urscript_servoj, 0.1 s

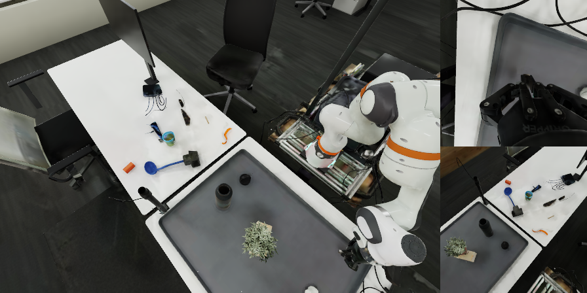R joints 11 13 31 -139 -19 152 132, 354 346 57, 2 1 -100, 96 27 2, 13. Camera 771 -6 1002, -35 -38 -86, -74 67 0
servoj([0.1913, 0.2334, 0.5459, -2.4301, -0.3274, 2.6530, 2.3062])
rq_move(217)

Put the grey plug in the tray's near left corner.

servoj([0.2104, 0.2689, 0.5390, -2.3917, -0.3409, 2.6215, 2.3253])
rq_move(255)
